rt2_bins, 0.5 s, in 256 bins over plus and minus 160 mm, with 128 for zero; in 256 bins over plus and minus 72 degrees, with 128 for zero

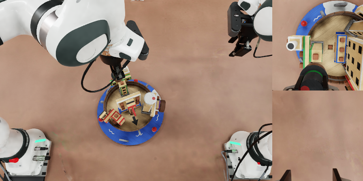R 390 -396 272, 0 0 -100, 99 -15 0, 65. L 249 78 320, -4 2 -100, -92 -39 3, 32. Camera 0 1 849, 32 1 -95, 1 -100 0

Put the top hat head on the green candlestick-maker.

0 128 128 128 128 128 128 65 128 129 108 128 128 128 255
